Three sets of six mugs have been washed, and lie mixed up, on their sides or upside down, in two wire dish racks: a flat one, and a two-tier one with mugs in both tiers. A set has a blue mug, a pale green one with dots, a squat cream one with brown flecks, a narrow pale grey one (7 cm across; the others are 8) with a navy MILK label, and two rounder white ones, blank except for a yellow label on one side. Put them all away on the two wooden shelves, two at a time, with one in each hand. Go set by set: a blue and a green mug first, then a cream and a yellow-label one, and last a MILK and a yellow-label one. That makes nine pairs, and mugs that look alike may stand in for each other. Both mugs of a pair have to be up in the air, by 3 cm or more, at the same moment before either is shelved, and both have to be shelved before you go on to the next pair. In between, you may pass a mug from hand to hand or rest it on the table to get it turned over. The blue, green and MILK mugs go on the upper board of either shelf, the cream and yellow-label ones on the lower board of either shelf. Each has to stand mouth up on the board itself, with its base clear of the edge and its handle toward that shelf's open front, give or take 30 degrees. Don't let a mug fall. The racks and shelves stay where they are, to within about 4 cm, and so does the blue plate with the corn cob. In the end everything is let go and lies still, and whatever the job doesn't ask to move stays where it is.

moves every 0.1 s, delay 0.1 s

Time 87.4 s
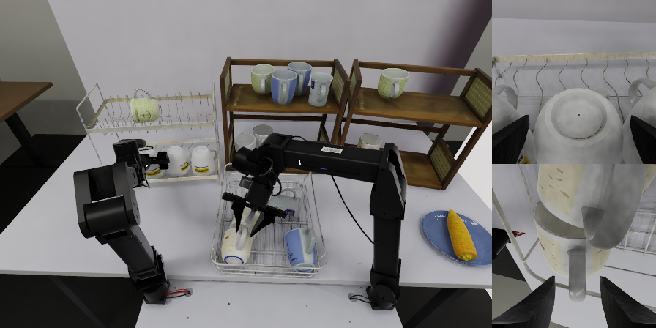C540 R494648355466586463594531485038 L411647436493542591600501507087

R500501500500501500462 L499500503
R500501501500501500477
R500500501501500500488
R500500500501500500488
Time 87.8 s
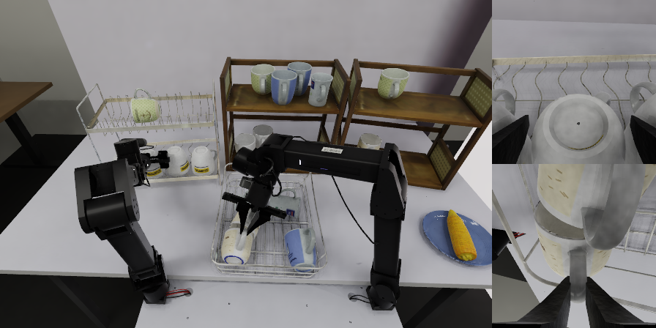C540 R494648355465586463594531485013 L411647438493541591600501507087

R500500500500500500488
L499500500501499499460
L499500500501500499460
L500501500500500500460
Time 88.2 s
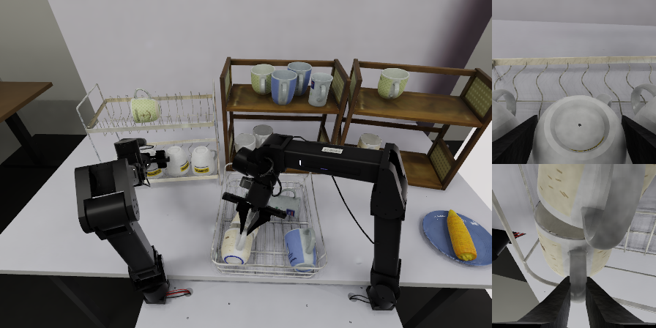C540 R494648355465586463594531485013 L411647438492541591600501508070

L500502499499500500460
L500502499499500500460
L500502499499500500460
hold
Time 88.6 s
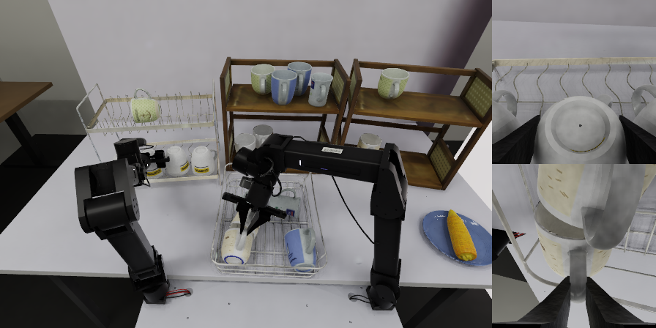C540 R494648355465586463594531485013 L411647438492540591600501508068

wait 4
R498490499 L502493494
R497480498 L503484488
R494468496 L504475486
R493462493 L504469487502500500460
R494468491 L503465486503501500460
